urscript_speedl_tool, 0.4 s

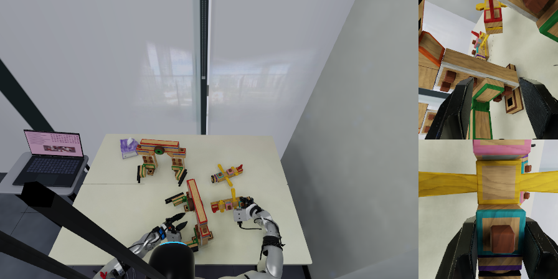R 177 910 444, -38 57 73, -15 -81 56, 31. L -89 905 358, 77 19 61, 14 89 -44, 45. Camera 1000, 2 73 68, 100 -2 0

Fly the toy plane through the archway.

speedl(in_tool([-0.082, -0.022, -0.070, 0.41, -0.35, 0.46]), a=5) # right
rq_move(255) # right
speedl(in_tool([-0.004, -0.003, -0.001, 0.00, -0.02, -0.03]), a=5) # left
rq_move(114) # left
